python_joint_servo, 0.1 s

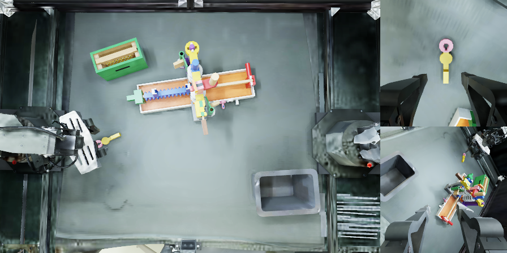R joints 7 -63 31 -5 77 132, -7 -294 336, -1 68 -73, 57 61 56, 40. L joints -3 -19 53 1 54 152, -3 251 63, 0 -2 -100, 91 42 -1, 47. Camera -5 -7 717, 7 1 -100, 1 -100 0
right.servo_j([0.130, -1.101, 0.547, -0.092, 1.351, 2.311])
right.gripper.move(0.040)
left.servo_j([-0.050, -0.337, 0.922, 0.012, 0.945, 2.647])
left.gripper.move(0.047)

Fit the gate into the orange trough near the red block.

right.gripper.move(0.041)
left.servo_j([-0.040, -0.325, 0.928, -0.001, 0.952, 2.649])
